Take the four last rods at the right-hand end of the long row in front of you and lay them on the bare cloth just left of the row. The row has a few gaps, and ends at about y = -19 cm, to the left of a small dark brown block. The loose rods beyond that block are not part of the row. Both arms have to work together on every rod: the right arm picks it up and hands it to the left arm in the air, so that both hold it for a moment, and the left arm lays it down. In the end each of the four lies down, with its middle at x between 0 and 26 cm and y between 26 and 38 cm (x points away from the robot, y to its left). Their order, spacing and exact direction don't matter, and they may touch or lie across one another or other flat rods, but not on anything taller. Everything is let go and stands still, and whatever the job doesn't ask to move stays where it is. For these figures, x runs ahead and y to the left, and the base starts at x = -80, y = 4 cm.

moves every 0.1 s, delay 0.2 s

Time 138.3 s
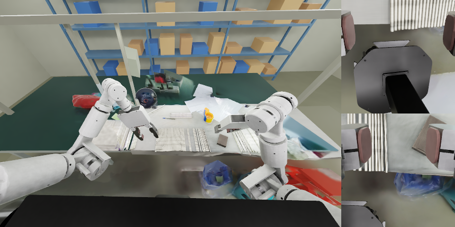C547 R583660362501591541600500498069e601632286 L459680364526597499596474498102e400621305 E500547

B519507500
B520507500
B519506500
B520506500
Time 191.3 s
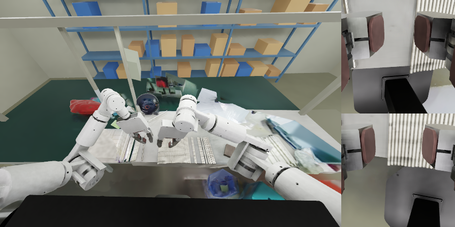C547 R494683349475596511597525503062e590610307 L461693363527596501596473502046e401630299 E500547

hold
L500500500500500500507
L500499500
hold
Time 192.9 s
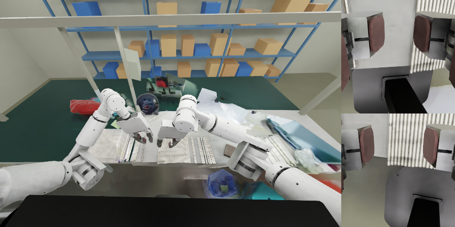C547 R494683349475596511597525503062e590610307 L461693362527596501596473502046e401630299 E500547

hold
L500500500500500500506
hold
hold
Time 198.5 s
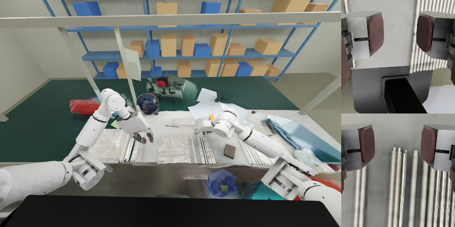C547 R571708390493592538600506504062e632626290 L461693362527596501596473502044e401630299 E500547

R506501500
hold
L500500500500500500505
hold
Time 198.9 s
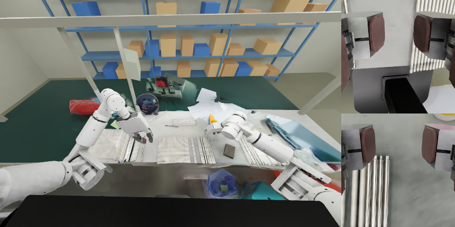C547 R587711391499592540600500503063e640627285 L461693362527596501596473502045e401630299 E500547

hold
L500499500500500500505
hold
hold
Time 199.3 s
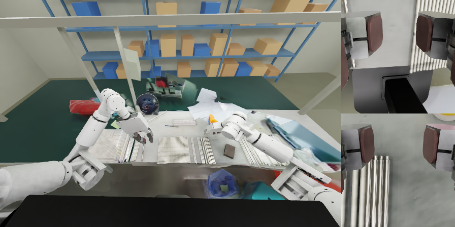C547 R587711391499592540600500503064e640627285 L461693362527596501596473502048e401630299 E500547

L500500500500500500505
hold
hold
hold
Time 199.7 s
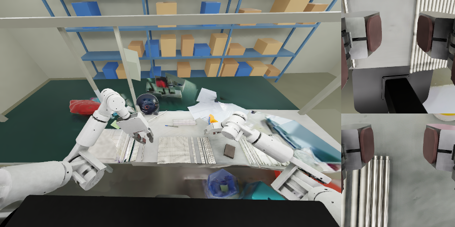C547 R587711391499592540600500503063e640627285 L461693362527596501596473502046e401630299 E500547

L500500500500500500505
hold
hold
L500500500500500500507
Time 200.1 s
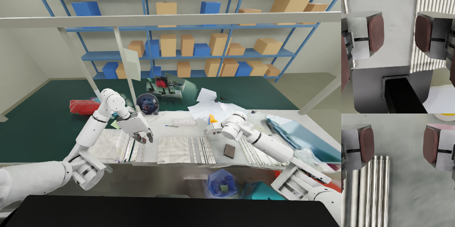C547 R587711391499592540600500503062e640627285 L461693362527596501596473502043e401630299 E500547

hold
hold
L500500500500500500507
hold
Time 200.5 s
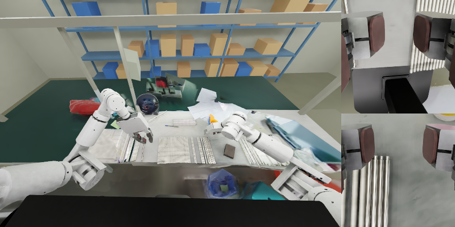C547 R587711391499592540600500503062e640627285 L461693362527596501596473502045e401630299 E500547

hold
L500500500500500500506
hold
hold
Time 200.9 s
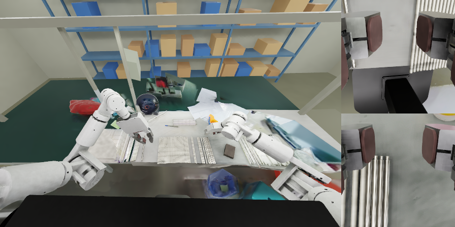C547 R587711391499592540600500503062e640627285 L462693362527596501596473502048e401630299 E500547

hold
hold
hold
R500503502501500500460
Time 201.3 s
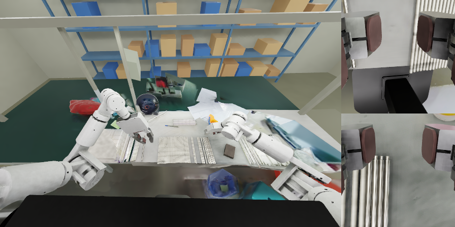C547 R587711391499592540600500503062e640627285 L462693362527596501596473502046e401630299 E500547

R501507503501500500460 L500499500500500500506
R501507502500500500494
R501506503500500500493
R501506503 L500500500500500500507
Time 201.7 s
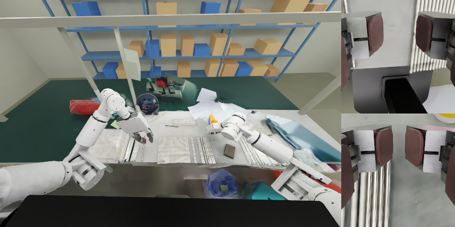C547 R587712392498591541600500503020e640628285 L462693362527596501596473502044e401630299 E500547

R501506502
R501505502
R501504502 L500499500500500500507
R500504502
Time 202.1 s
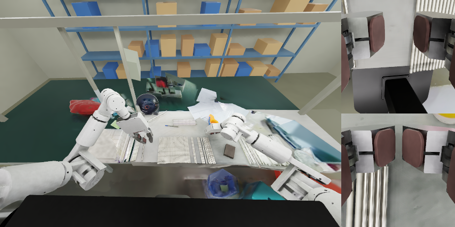C547 R587715394498591541600500503016e640628285 L462693362527596501596473502046e401630299 E500547

R500504501
R500503501 L500500500500500500505
R500503501
R500503501
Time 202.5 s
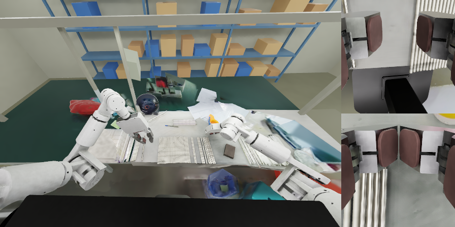C547 R587716394498591541600500503015e639628285 L462693362527596501596473502048e401630299 E500547

R501502501 L500500500500500500505
R500502501
R500502501
R500502500
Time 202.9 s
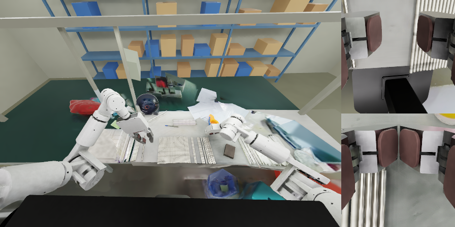C547 R587717395498591541600500503015e639628285 L462693362527596501596473502046e401630299 E500547

R500502500 L500500500500500500506
R500502500
R500502500
R500502500 L500500500500500500506
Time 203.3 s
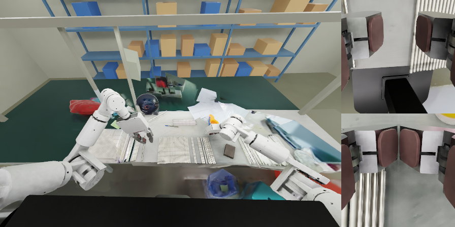C547 R587718395498591541600500503015e639628285 L462693362527596501596473502044e401630299 E500547

R500503500
R500503500
R500502500 L500499500500500500507
hold
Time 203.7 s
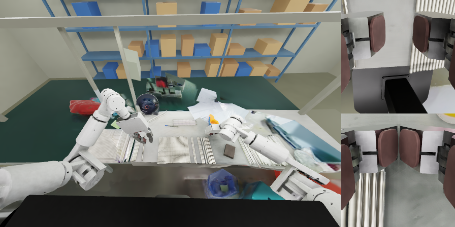C547 R587719395498591541600500503015e639629285 L462693362527596501596473502044e401630299 E500547

hold
L500500500500500500505
hold
hold
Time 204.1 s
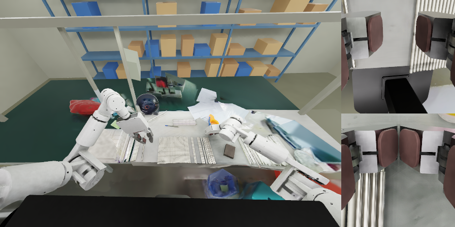C547 R587720395498591541600500503015e639629285 L462693362527596501596473502048e401630299 E500547

hold
hold
hold
hold
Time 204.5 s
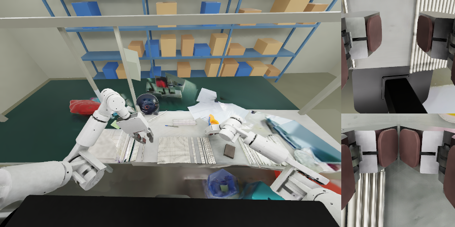C547 R587720395498591541600500503015e639629285 L462693362527596501596473502047e401630299 E500547

L500500500500500500508
R500500498
R500500497
R500500493 L500500500500500500507
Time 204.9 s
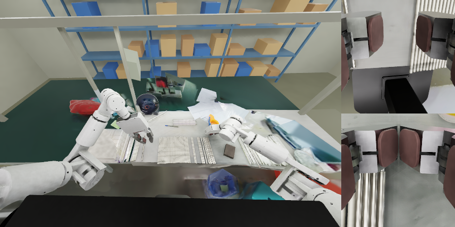C547 R587720395498591541600500503015e639629284 L462693362527596501596473502044e401630299 E500547

R501500490
R502500489
R503500488 L500500500500500500507
R502500487
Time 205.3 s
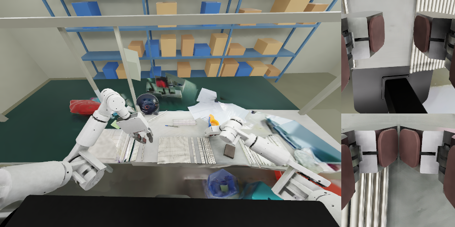C547 R587720392498591541600500504015e640630282 L462693362527596501596473502046e401630299 E500547

R502501486
R501500488 L500499500500500500507
R501500488
R501500487
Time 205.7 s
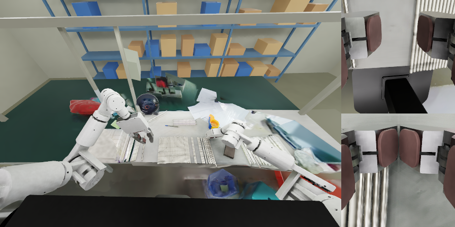C547 R587720387498591541600500504015e642631279 L462693362527596501596473502049e401630299 E500547

R501501488 L500500500500500500505
R501500488
R501500486
R501500488 L500500500500500500505
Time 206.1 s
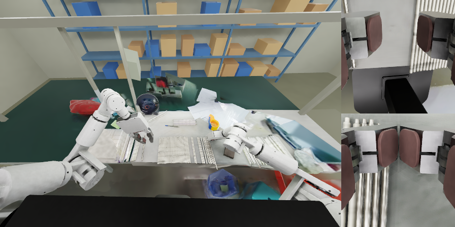C547 R587720382498591541600500504015e644632276 L462693362527596501596473502045e401630299 E500547

R501500488
R501500487
R501501488 L500500500500500500505
R501501488
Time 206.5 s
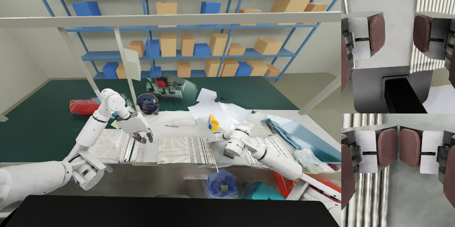C547 R588720377498591541600500504015e645633272 L462693362527596501596473502044e401630299 E500547

R501500487
R501500488 L500499500500500500505
R501500491
R501500492
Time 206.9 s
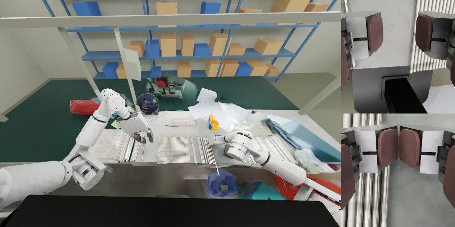C547 R588720372498591541600500504015e647634269 L462693362527596501596473502048e401630299 E500547

R501489497e495503498
R500478502e493502504
R498473503500500501532
R499471502500500500532
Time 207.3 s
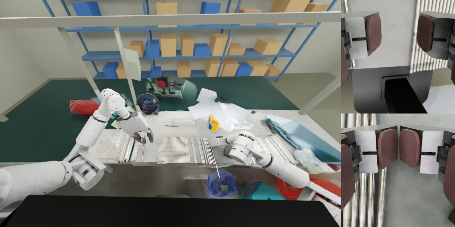C547 R590718369499591540600500503015e647635267 L462693362527596501596473502047e401630299 E500547

R499483501500500500510 L500500500500500500505
R498494502
R500499500500500500505
L500500500500500500507
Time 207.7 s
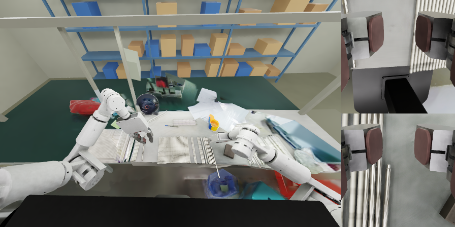C547 R589708370498591541600500504045e646634270 L462693362527596501596473502044e401630299 E500547

hold
hold
L500500500500500500506
hold
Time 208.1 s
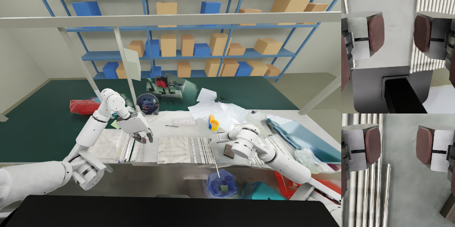C547 R589709370498591541600500504048e646634270 L462693362527596501596473502043e401630299 E500547

hold
L500500500500500500507
hold
hold
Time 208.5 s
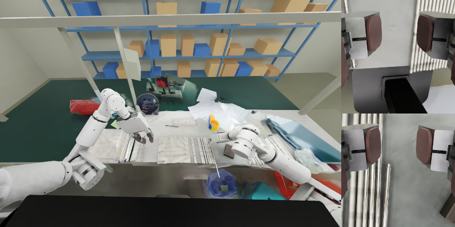C547 R589709370498591541600500504048e646634270 L462693362527596501596473502048e401630299 E500547

L500500500500500500506
hold
hold
R499505487497501501500e499500500
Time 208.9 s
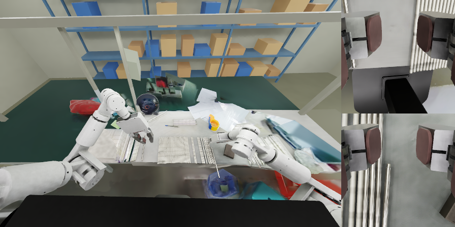C547 R589709370498591541600500504048e646634270 L462693362527596501596473502046e401630299 E500547

R495515454487502501500e497500502
R492520418478503501500e493500506
R492514401474502500500e492500507
R495505408476500498500e493500507 L500499500500500500506
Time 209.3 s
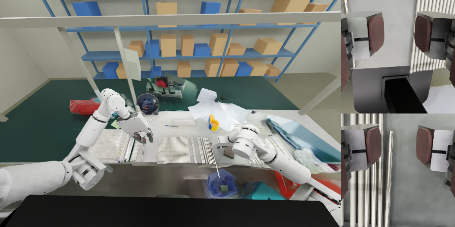C547 R588713355498596528600501501047e645634271 L462693362527596501596473502044e401630299 E500547

R498498440485499498500e495500505
R499497478495499500500e499500501
R499499497 L500500500500500500507
hold
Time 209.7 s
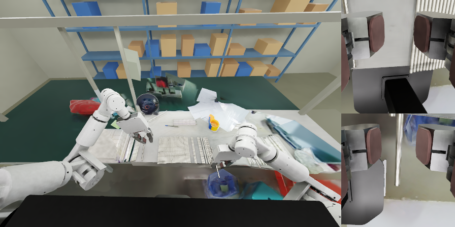C547 R586715324500600500600500501046e643634273 L462693362527596501596473502046e401630299 E500547

hold
L500500500500500500507
hold
hold
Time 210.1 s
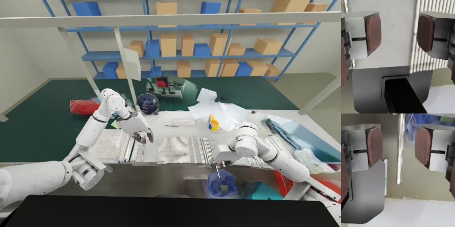C547 R585715324499600500600501501045e643634273 L462693362527596501596473502049e401630299 E500547

L500500500500500500506
hold
hold
L500499500500500500506
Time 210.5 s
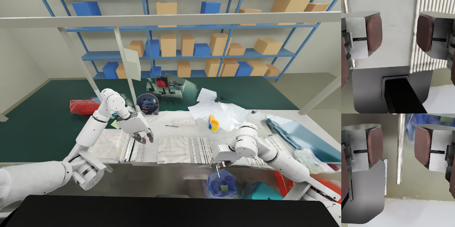C547 R585715324499600500600501501046e643634273 L462693362527596501596473502045e401630299 E500547

hold
hold
hold
hold
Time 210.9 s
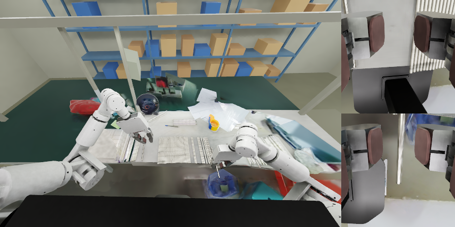C547 R585715324499600500600501501047e643634273 L462693362527596501596473502044e401630299 E500547

hold
hold
L500500500500500500506
hold
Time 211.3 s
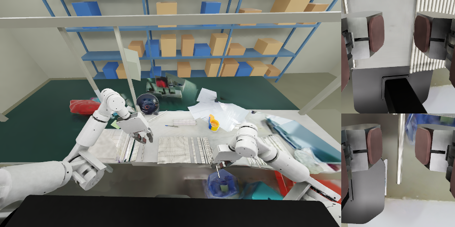C547 R585715324499600500600501501047e643634273 L462693362527596501596473502046e401630299 E500547

hold
L500500500500500500508
hold
hold
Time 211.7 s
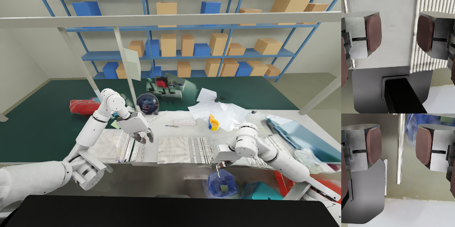C547 R585715324499600500600501501048e643634273 L462693362527596501596473502048e401630299 E500547

L500500500500500500507
hold
hold
L500500499500500500505
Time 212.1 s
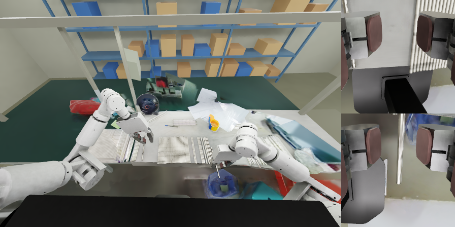C547 R585715324499600500600501501048e643634273 L462693362527596501596473502045e401630299 E500547

hold
R501504500
R501508500500501499500
R502509499 L500500500500500500506
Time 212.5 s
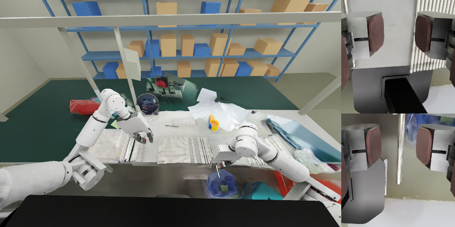C547 R585715324499600500600501501047e643634273 L462693362527596501596473502044e401630298 E500547

R501508499500501500500
R501508500500502500500e494507492
R501508500e491508492 L500499500500500500507
R499507498
